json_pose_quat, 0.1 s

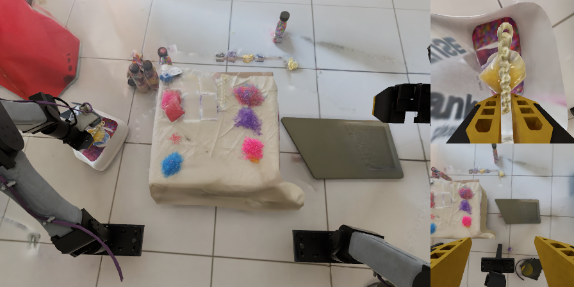R 270 -346 540, 45 3 -89, 2 -100 -3, 93. L 318 473 128, 10 -8 -99, -53 -85 1, 11. Camera 47 6 962, 31 1 -95, 3 -100 0
{"right": {"position": [0.270, -0.346, 0.540], "rotation": [0.015, -0.973, -0.009, -0.231], "gripper": 0.093}, "left": {"position": [0.318, 0.473, 0.128], "rotation": [0.024, 0.959, -0.276, 0.058], "gripper": 0.011}}

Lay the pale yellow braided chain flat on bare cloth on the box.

{"left": {"position": [0.319, 0.475, 0.157], "rotation": [0.021, 0.959, -0.276, 0.057], "gripper": 0.000}}
